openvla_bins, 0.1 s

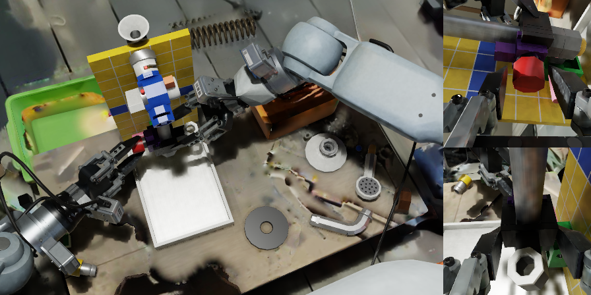R -91 -24 947, -81 46 37, -32 -87 38, 50. L -153 -1 936, 67 -64 37, 8 55 83, 40. Camera 984, 0 -38 -92

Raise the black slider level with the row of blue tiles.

128 128 128 128 128 128 20 128 128 128 128 128 128 102
